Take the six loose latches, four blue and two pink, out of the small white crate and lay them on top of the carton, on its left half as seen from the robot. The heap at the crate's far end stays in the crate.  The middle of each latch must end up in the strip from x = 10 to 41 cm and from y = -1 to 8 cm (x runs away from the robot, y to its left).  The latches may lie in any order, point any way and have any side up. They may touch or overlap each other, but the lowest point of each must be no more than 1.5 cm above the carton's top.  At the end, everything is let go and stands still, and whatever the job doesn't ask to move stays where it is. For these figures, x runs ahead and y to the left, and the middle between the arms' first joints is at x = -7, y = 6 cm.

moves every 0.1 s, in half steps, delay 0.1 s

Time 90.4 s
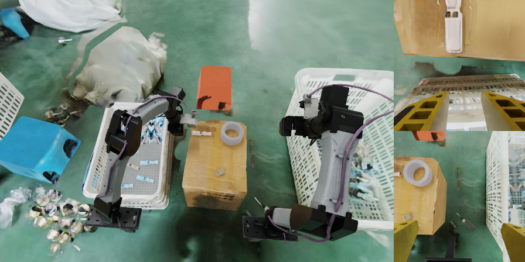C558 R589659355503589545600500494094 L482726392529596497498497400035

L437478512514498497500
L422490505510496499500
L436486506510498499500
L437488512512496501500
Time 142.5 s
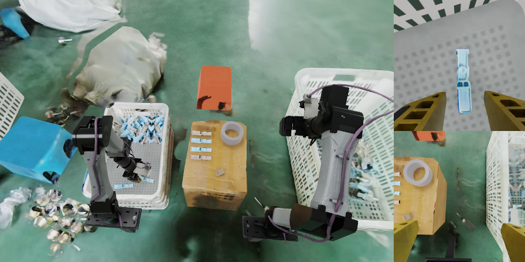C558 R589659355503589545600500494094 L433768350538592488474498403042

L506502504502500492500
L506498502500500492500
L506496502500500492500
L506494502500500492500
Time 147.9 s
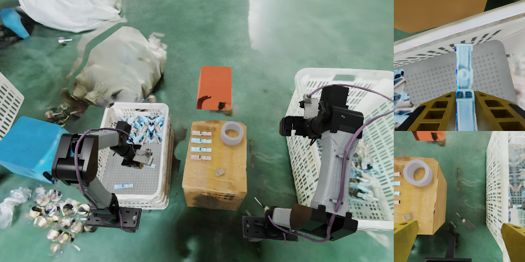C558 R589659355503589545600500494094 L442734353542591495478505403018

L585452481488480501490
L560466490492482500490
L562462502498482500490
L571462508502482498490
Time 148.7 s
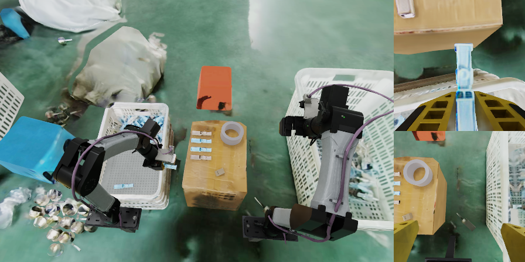C558 R589659355503589545600500494094 L467724348542590490485496401018

L587468521508484500490
L571476518508488500490
L569482520508486502490
L573484520508486502490
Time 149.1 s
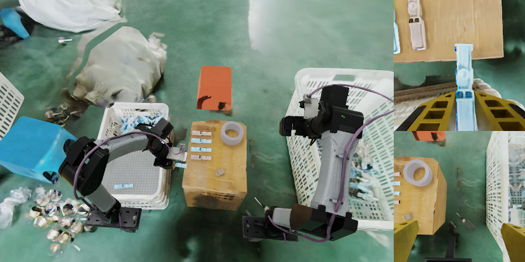C558 R589659355503589545600500494094 L479721347543590490488495401018

L589484521510486501490
L575482520510488499490
L573492522510488499490
L573502522510488499490
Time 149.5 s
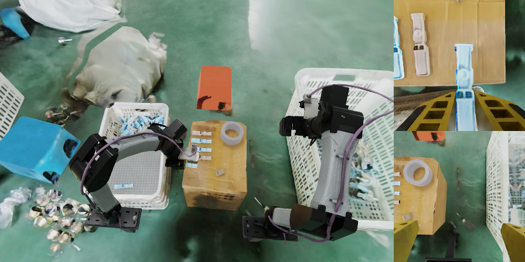C558 R589659355503589545600500494094 L489721346541591491490495401018

L577508521510490499490
L569516518512494497490
L555518521514494495490
L543518523514494495490
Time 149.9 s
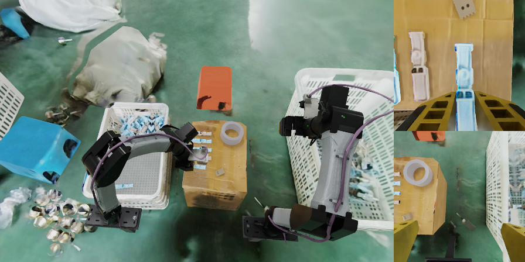C558 R589659355503589545600500494094 L498725346540591491492493401018

L535516524514494495490
L531512522514496493490
L527508520514496493490
L521504519512496495490
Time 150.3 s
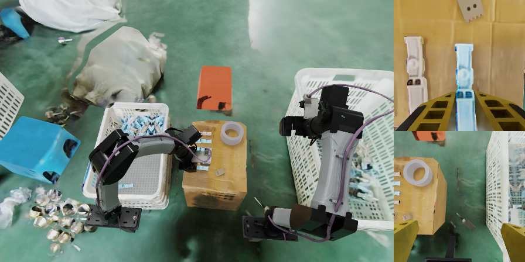C558 R589659355503589545600500494094 L501729347540591492493494400018

L517508515510496497490
L513512511510498497490
L513512511510498497490
L511510509510498497490
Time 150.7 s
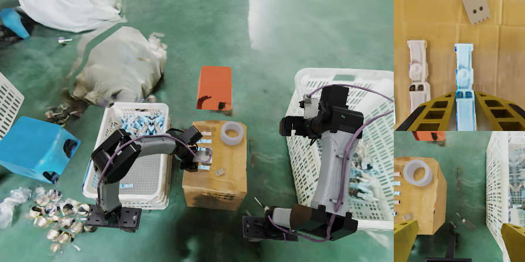C558 R589659355503589545600500494094 L502731348542591493494495400018

L508512508510498499490
L508508508508498500490
L508506508508498500490
L508502508508498500490
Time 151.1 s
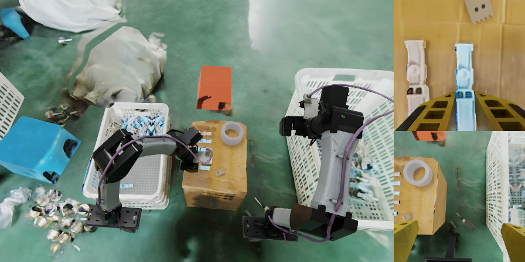C558 R589659355503589545600500494094 L503732348542591493494496400018

L509500510508498498490
L509500510508498498490
L508498508508498500490
L506500508508498500490
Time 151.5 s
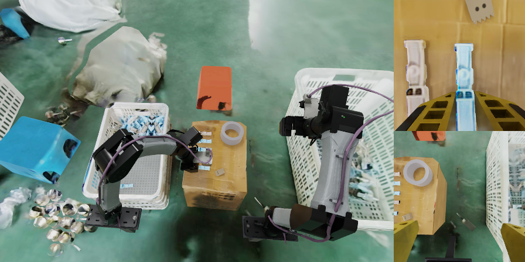C558 R589659355503589545600500494094 L503732348542591493494496400018

L506500508508498500490
L506500508508498500490
L506500508508498500490
L506500508508498500490
L506500506508498500490
L504500504
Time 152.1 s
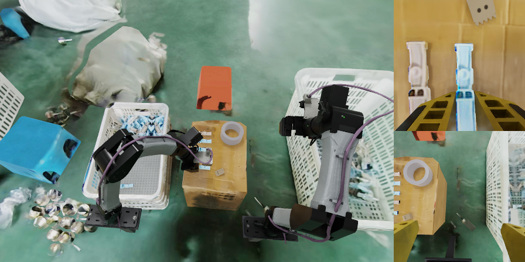C558 R589659355503589545600500494094 L503732349542591495494497400018

hold
hold
hold
L502498504
hold
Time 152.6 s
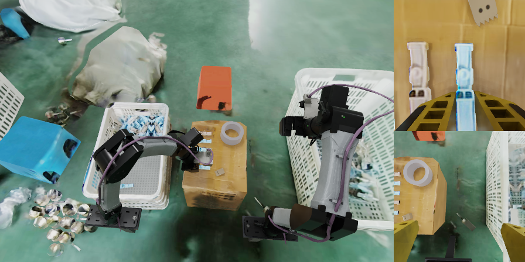C558 R589659355503589545600500494094 L504733349542591496495498400018

hold
L502498504
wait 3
L500498502502500498519
L500498502502500498519
L500498502500500498516
L500496498
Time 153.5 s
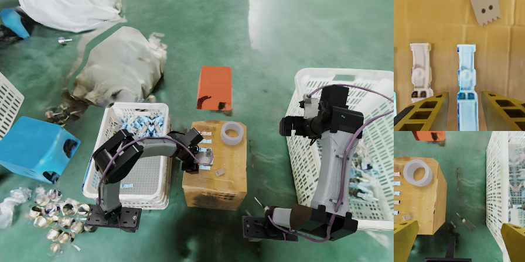C558 R589659355503589545600500494094 L504733350543590498495501400035

L498496496
L496496494
L494476498
L492454502
L470418508
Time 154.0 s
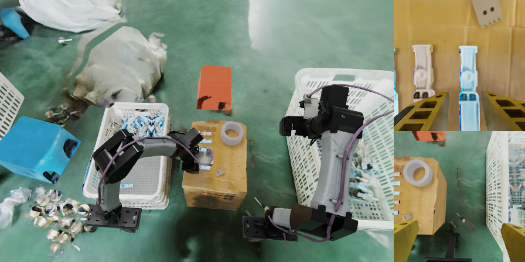C558 R589659355503589545600500494094 L504733350543590499495501400036

L453382513
L428400508498500500500
L412438497
L400484476492504504500
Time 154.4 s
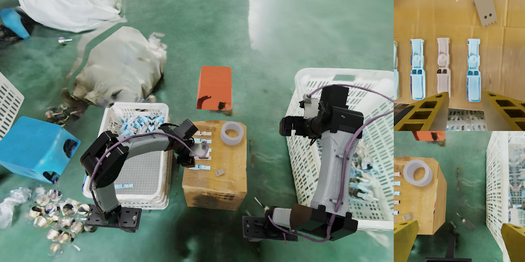C558 R589659355503589545600500494094 L498720353544590502498504400036

L418508467488506509500
L426514466488506507500
L432512474492504502500
L420518475494502500500
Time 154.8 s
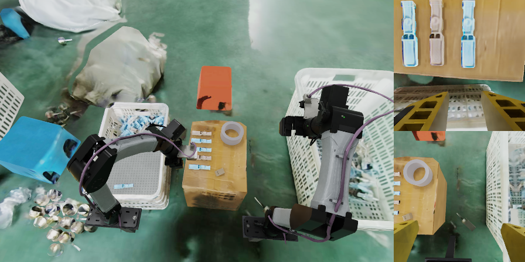C558 R589659355503589545600500494094 L485723351539592501498502400036

L439510480
L445512483498502498500
L445514485
L431522484498502498500
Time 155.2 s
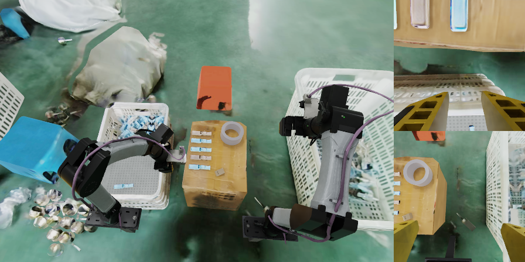C558 R589659355503589545600500494094 L473728348536593500500500400036

L445514487
L447514487498502498505
L445516489500502498505
L429524484498500500500
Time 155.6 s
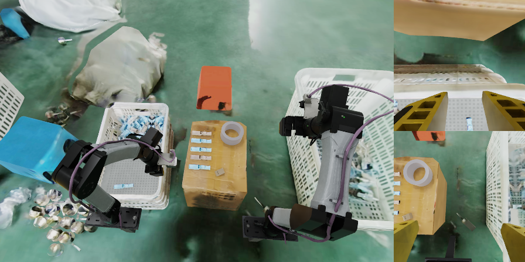C558 R589659355503589545600500494094 L461734347534594501503500400040

L445518487
L447518489498504500500
L443522491500504500500
L427530488498500502500
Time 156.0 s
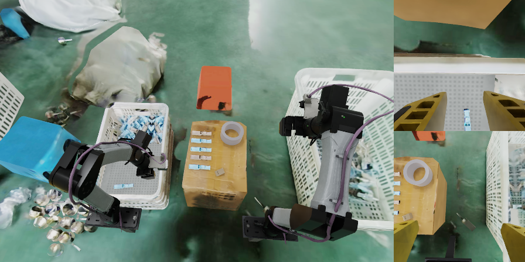C558 R589659355503589545600500494094 L452738346532595502506500400040

L441524485
L443526487496504502505
L439532486496506502505
L427540482494504504500
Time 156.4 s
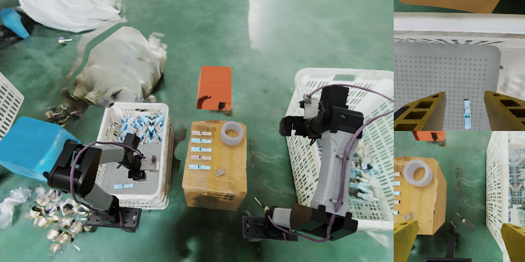C558 R589659355503589545600500494094 L442743346530595505509502400043

L443532479494504502500
L445530483496506502500
L441532485496506500500
L429542482494504500500
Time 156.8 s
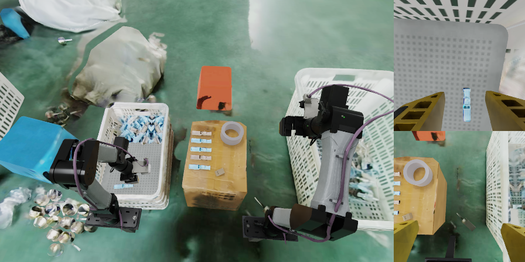C558 R589659355503589545600500494094 L431749345527596505511502401045

L445532483494506500500
L449534483496510498500
L447538485498510498500
L441544481496508496500
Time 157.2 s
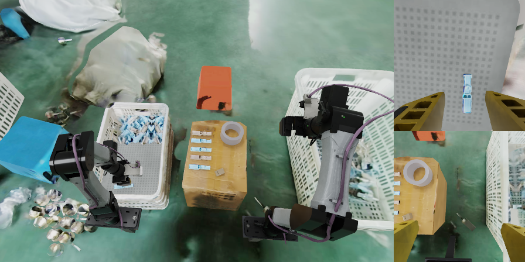C558 R589659355503589545600500494094 L421755344525597505513502401045

L459528486496508496500
L470524494498510496500
L474522502500510496500
L474526498498508494500
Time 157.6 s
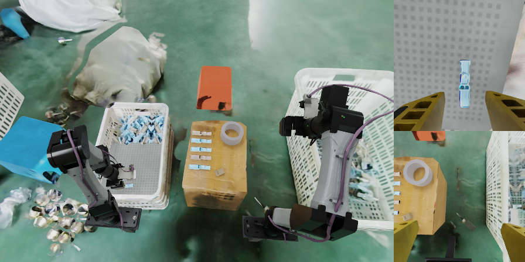C558 R589659355503589545600500494094 L413761342524597504512501401045

L482516493496506494500
L488514495496506494500
L492512494496506494500
L493516490496504492500
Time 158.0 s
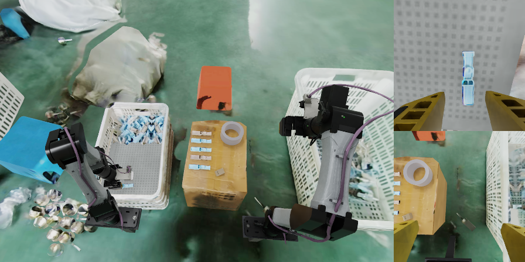C558 R589659355503589545600500494094 L409765343524597505510502401045

L495512488494502492500
L497512490494502492500
L500512492494502492500
L501510490494502492500
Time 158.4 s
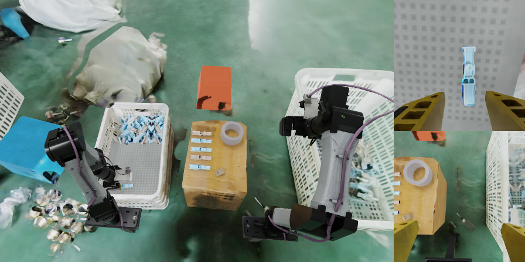C558 R589659355503589545600500494094 L407768342524597505510503401045

L503510488494502492500
L503508488494500492500
L505506488494500492500
L505502488494500492500
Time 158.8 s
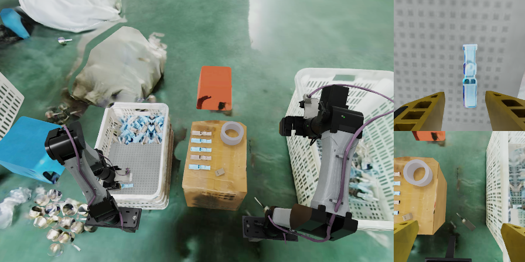C558 R589659355503589545600500494094 L406769343523597505509503400045

L505500488494500492500
L507500486492500492500
L509500485491500490500
L509500483491500490500
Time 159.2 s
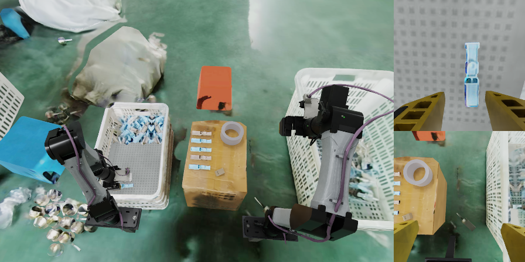C558 R589659355503589545600500494094 L406770343523597506510504401045

L509500485491500490500
L509500485491500490500
L509498485491500490500
L509498485491500490500
L509498485491500490500
L509498485491500490500
L509498485491500490500
L511498483491502490500
L515500481491502490500
L515498483494500492500
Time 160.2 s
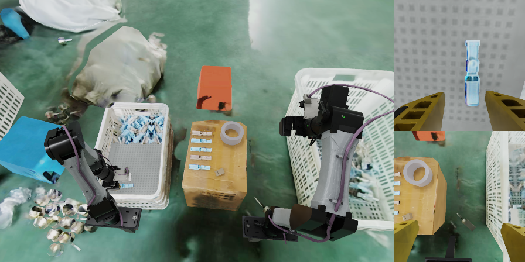C558 R589659355503589545600500494094 L405770343523597505509503400045

L513498487494500492500
L511498489496500494500
L512498491496500494500
L512498491496500494500
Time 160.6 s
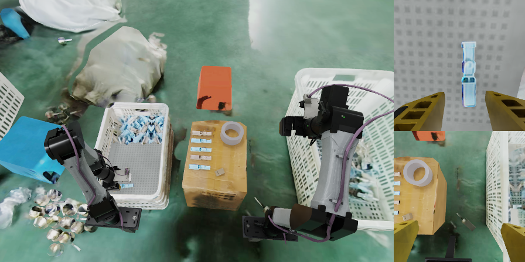C558 R589659355503589545600500494094 L406770342524597504509501400045

L512498491496500494500
L512498491496500494500
L512498491496500494500
L512498491498500494500
L510498493
L508498496
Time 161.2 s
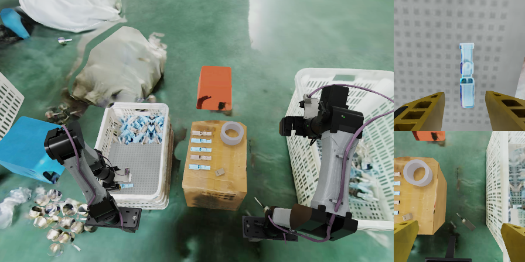C558 R589659355503589545600500494094 L406770342525597503509501400045

L508498496
L506500496
L506500496
L506500496
L506498496
L506498496
L506500496
L504500496
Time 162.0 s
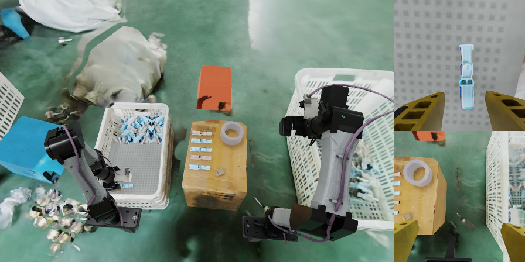C558 R589659355503589545600500494094 L407770342526597503509501400045

L504500496
L504500496
L504500496
L504500496
L504500496
L504500496
L500512494
L498524494
L498522496
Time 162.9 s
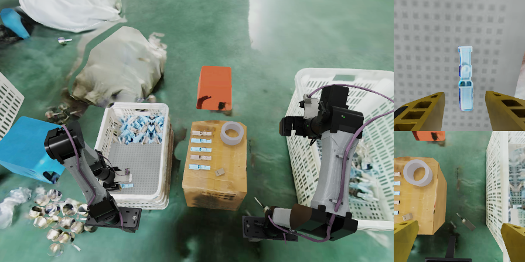C558 R589659355503589545600500494094 L407771341527596502509499400045

L492522506
L489520517506500504500
L487522517506500504500
L487520517506500504500
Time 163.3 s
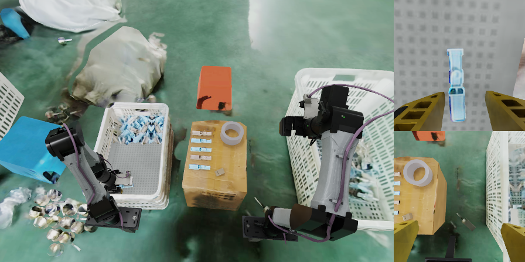C558 R589659355503589545600500494094 L408774338528596499509496400045

L487518519508500506500
L489516517506500506500
L491514517506500506500
L489514517506500504500
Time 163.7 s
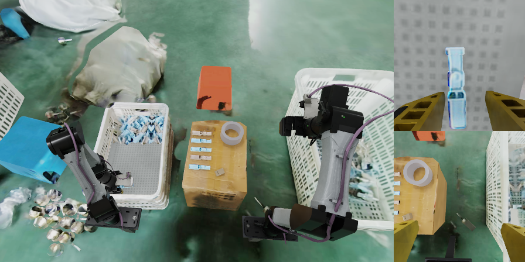C558 R589659355503589545600500494094 L408777338528596499509497400045

L489510517506500504500
L491508517506500504500
L491504515506500504500
L493502514504500504500
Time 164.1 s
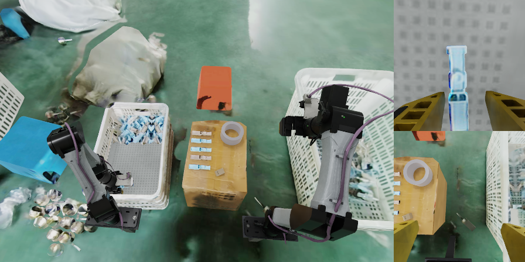C558 R589659355503589545600500494094 L407778339528596500509497400045

L493502512
L493502512
L495502510
L495502510
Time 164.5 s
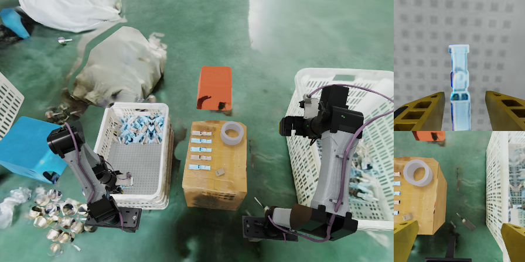C558 R589659355503589545600500494094 L407778339528596501509498400045

L494502508
L494500508
L494500508
L494500508
L494500508
L494500508
L494500508
L494500508
L494500508
L496500506
L498500504
hold
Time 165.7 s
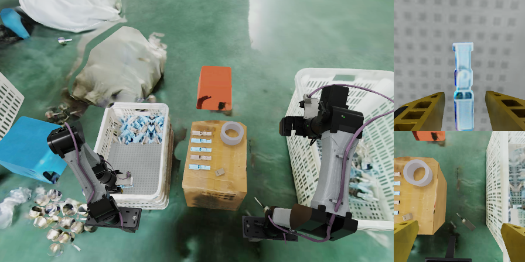C558 R589659355503589545600500494094 L406779340527596502509499400045

hold
hold
L498500500500500502460
L498500500500500502460
L498500500500500502476
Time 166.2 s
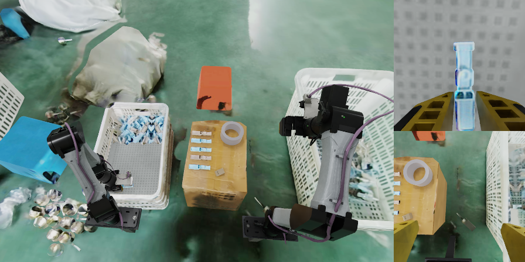C558 R589659355503589545600500494094 L406779341527596502509500400021

L498500498500500500482
L498500498500500500482
L500500498500500500482
L504480498
L508458498
L528422498
L548394497
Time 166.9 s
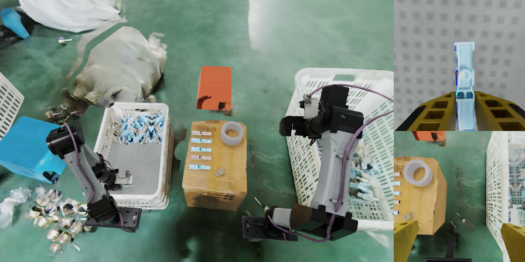C558 R589659355503589545600500494094 L406775342526597504509502400018

L579384487494500498490
L595386474488498495490
L603392472486496495490
L604398466484492493490
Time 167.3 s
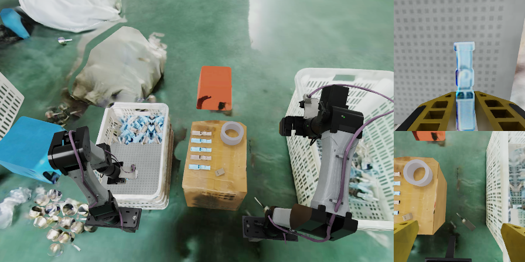C558 R589659355503589545600500494094 L417757345524597508503507400018

L608402460482492493490
L608406458482490495490
L608406468482492495490
L607402480486490497490
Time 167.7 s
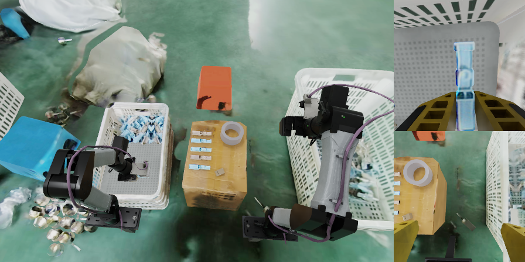C558 R589659355503589545600500494094 L435741342526597505498506400018

L607406486488490499490
L609410486490490501490
L595428488490490503490
L582442493494488502490
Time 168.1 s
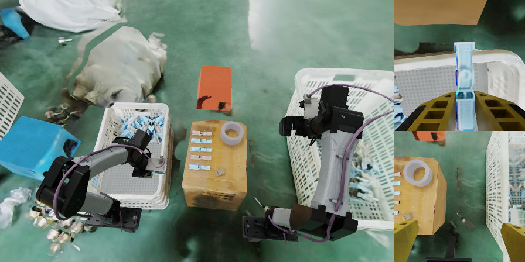C558 R589659355503589545600500494094 L455727340528596501494502400018

L572454498494488504490
L548470499496490506490
L554476505498492504490
L564480506500494504490
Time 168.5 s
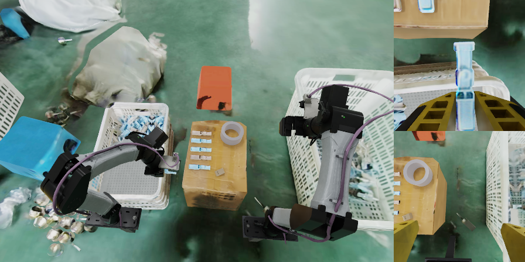C558 R589659355503589545600500494094 L467720339528596498495499400018

L581478509502496502490
L567480510
L567486512506496500490
L573494512506496500490
